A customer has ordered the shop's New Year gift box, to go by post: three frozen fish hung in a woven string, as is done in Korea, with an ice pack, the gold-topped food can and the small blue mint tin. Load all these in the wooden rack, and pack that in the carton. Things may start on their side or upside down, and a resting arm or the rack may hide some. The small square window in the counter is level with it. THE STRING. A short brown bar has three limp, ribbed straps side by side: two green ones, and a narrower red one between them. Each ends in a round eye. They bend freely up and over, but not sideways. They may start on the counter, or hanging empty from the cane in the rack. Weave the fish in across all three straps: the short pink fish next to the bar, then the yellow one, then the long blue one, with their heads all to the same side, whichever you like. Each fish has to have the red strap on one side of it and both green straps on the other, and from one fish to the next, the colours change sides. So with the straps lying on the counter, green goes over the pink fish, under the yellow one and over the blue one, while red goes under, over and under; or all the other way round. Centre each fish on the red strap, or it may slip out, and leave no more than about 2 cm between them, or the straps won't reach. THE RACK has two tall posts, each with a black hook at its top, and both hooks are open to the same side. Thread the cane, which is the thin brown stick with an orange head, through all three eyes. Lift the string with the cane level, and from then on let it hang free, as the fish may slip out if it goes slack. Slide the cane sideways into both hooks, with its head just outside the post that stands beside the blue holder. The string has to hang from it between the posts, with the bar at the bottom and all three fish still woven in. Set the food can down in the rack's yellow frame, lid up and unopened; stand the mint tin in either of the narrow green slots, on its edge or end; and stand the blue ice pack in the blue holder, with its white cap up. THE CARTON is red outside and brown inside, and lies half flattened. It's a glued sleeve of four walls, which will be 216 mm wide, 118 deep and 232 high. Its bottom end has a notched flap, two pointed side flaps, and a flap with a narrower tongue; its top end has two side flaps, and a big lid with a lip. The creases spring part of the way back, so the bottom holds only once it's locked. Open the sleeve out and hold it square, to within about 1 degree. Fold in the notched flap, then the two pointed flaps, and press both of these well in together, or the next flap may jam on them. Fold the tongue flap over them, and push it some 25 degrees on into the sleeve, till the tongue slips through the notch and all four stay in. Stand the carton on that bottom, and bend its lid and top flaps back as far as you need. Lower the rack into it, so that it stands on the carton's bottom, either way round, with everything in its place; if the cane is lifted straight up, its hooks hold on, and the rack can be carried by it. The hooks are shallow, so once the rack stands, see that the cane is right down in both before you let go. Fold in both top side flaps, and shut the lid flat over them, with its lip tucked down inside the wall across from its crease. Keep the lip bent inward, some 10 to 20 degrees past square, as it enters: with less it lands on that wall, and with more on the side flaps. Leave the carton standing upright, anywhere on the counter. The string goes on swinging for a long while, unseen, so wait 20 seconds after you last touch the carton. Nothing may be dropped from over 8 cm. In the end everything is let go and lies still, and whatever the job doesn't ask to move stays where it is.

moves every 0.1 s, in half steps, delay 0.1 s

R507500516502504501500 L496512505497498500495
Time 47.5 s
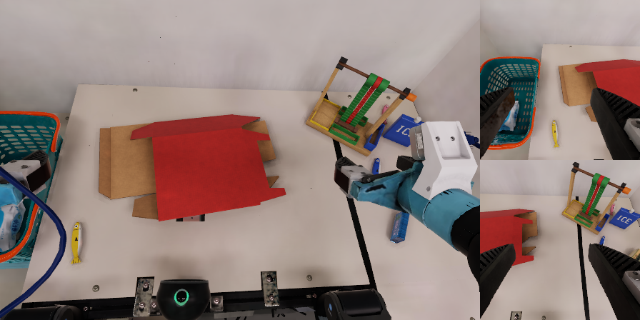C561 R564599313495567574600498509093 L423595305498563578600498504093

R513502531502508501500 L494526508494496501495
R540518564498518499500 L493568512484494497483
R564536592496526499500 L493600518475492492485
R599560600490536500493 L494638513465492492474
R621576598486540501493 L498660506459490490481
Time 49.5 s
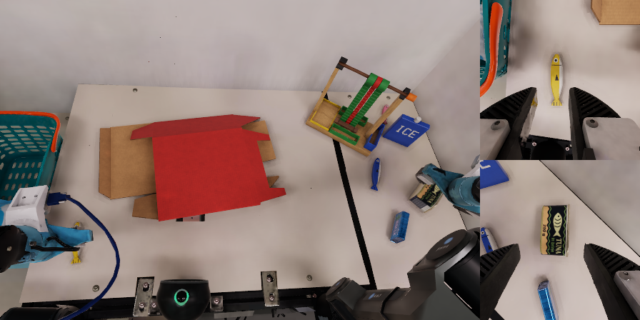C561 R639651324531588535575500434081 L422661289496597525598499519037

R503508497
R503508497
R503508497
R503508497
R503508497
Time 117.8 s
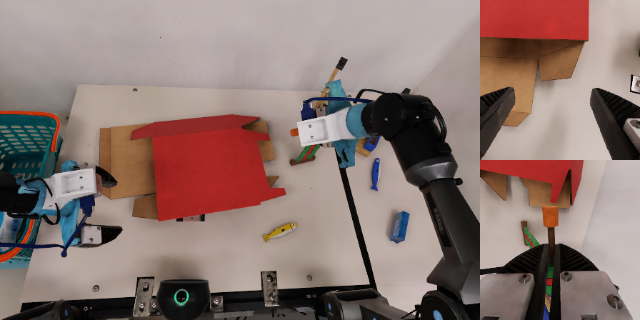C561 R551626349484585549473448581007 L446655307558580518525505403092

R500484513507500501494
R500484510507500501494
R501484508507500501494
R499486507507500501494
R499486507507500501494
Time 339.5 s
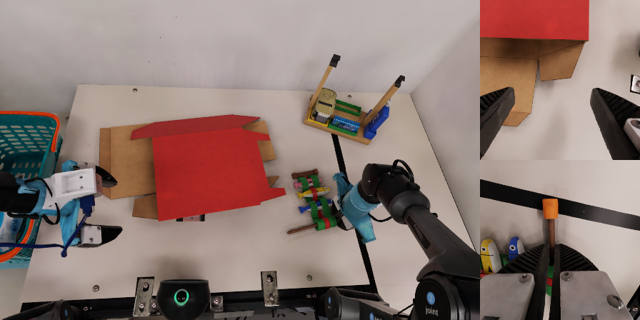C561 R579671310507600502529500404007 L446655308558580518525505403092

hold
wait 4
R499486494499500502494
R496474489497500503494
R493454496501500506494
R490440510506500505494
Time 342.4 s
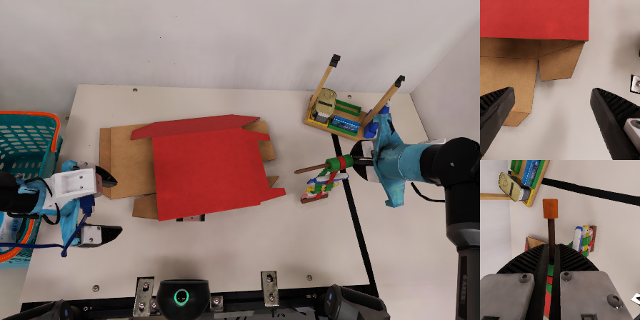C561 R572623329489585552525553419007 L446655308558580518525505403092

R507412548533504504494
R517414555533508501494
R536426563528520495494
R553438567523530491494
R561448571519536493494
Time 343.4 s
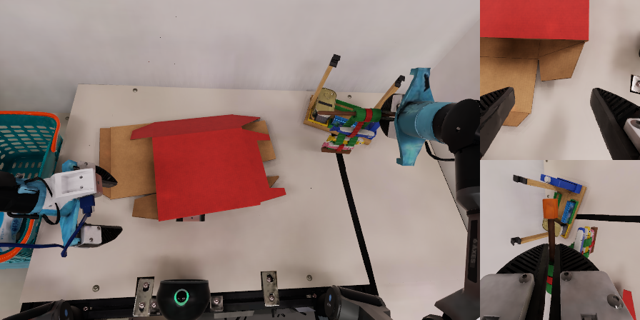C561 R585608348511575566503566425007 L446655308558580518525505403092

R551450571518534497494
R548450568520534498494
R532456565520532504494
R519460562519530508494
R514464558518520507494
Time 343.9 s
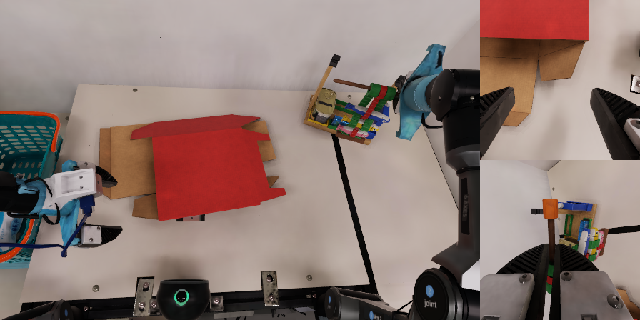C561 R594605359527572564484569429007 L446655308558580518525505403092

R513466553515510504494
R517468548513502500494
R520468548511500499494
R521470546510500498494
R520470548510498498494
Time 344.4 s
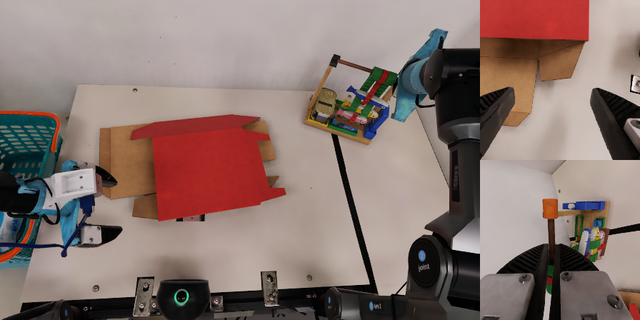C561 R596604368530571564478571433007 L446655308558580518525505403092

R517472548510498498494
R516474550510498498494
R514472543510498498494
R513472537510498498494
R510472526511498499494
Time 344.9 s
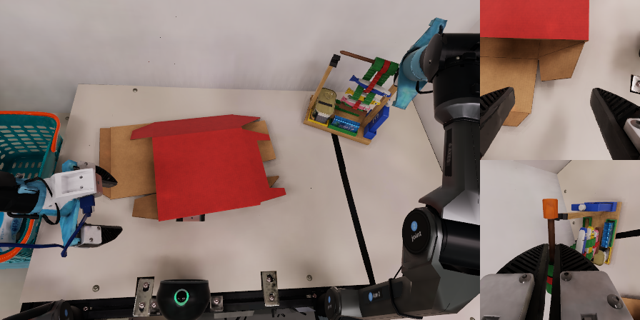C561 R599605376530571564478571433007 L446655308558580518525505403092

R506470518511498499494
R503470513511498499494
R503468513511498499494
R503468513511498499494
R503468513511498499494
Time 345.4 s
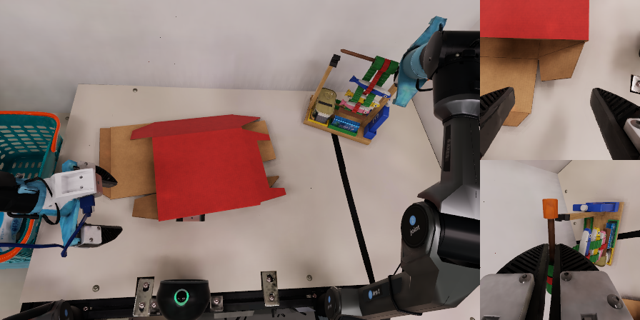C561 R600605377530571564478571433007 L446655308558580518525505403092

R503468513510498498494
R504470511510498498494
R504476508508498499494
R502480507507498498494
R502480507507498498494
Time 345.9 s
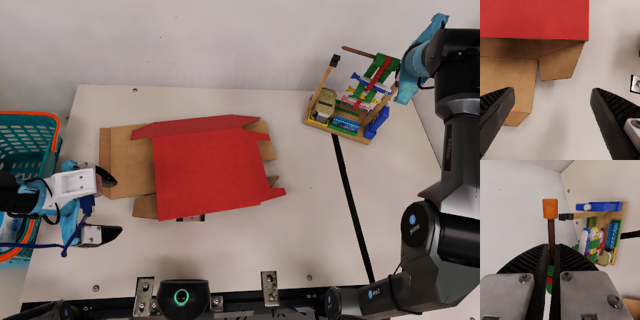C561 R600604378530570565478571434007 L446655308558580518525505403092

R502480507507498498494
R502480507507498498494
R502480507507498498494
R502480507508498499494
R502480507508498499494
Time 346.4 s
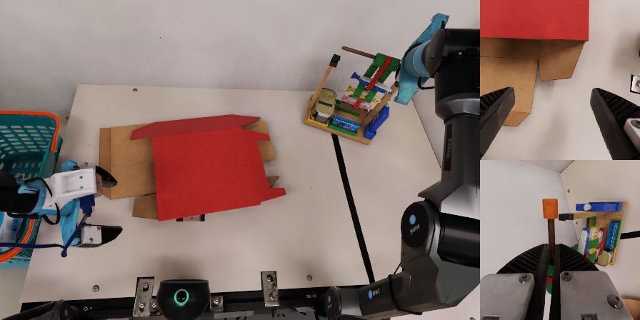C561 R600604378530570565478571433007 L446655308558580518525505403092

R502482507507498498494
R501482506506498499494
R501482506506500499494
R501482506506500499494
R501486506
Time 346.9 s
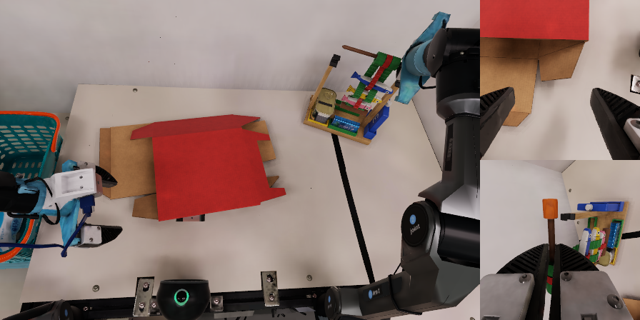C561 R600603378530569566479572434007 L446655308558580518525505403092

R502488504
R502490504
R502490504
R502490504
R502490504
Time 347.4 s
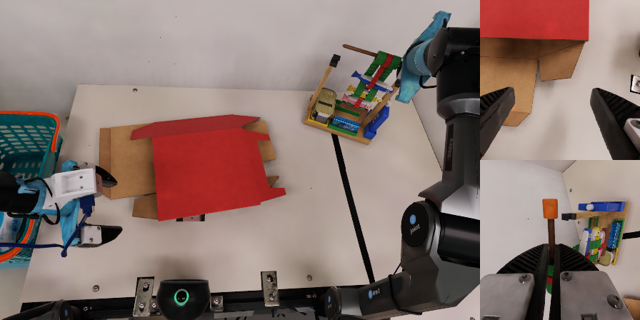C561 R600602378530569566479572434007 L446655308558580518525505403092

R500492503
R500494503
R500494503
R500494503
R500496503
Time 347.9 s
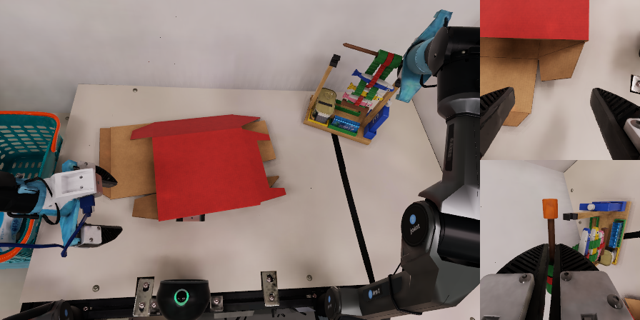C561 R600602378530568567479573435007 L446655308558580518525505403092

hold
hold
hold
hold
hold
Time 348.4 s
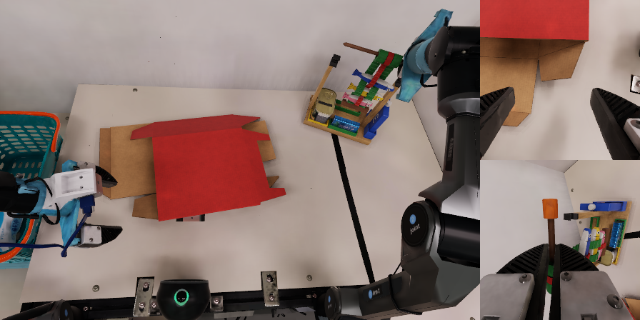C561 R600602378530568567479573435007 L446655308558580518525505403092

hold
hold
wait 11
R502504504
R502506510
R503512518
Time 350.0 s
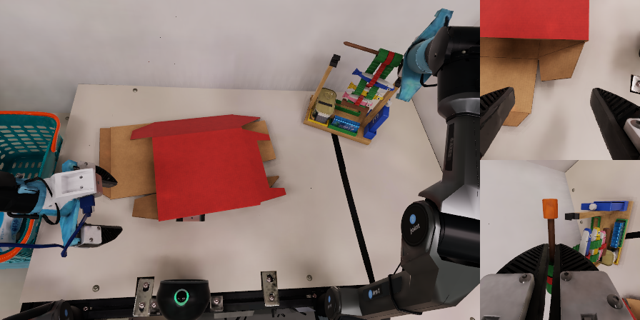C561 R600601379530568567479573435007 L446655308558580518525505403092

R505516522
R505518522
R505520522499502502494
R504524517496502502494
R503530513493500502494
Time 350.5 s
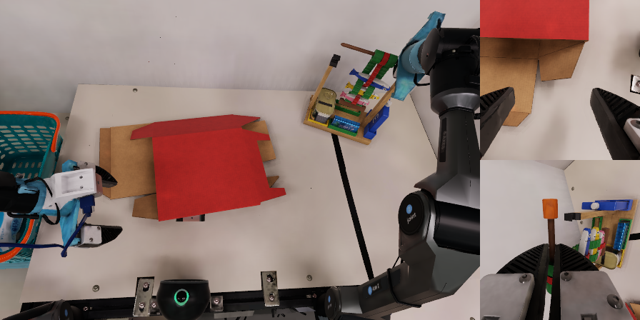C561 R601606383530569566478572435007 L446655308558580518525505403092

R501534506493500502494
R500534503493500502494
R500536500493500502494
R500542500493500502494
R500542500493500502494
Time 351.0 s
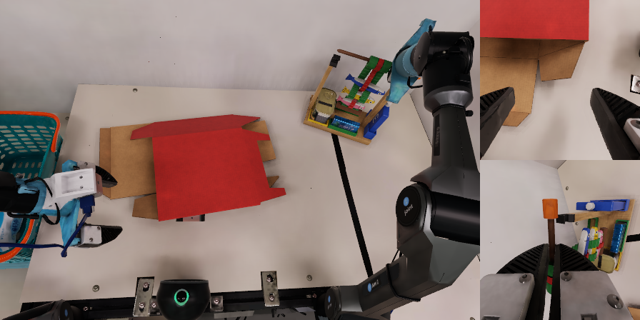C561 R601612385529572563477570432007 L446655308558580518525505403092

R500538503493500502494
R500532503
R500528500
R500528497
R498530493496500502494
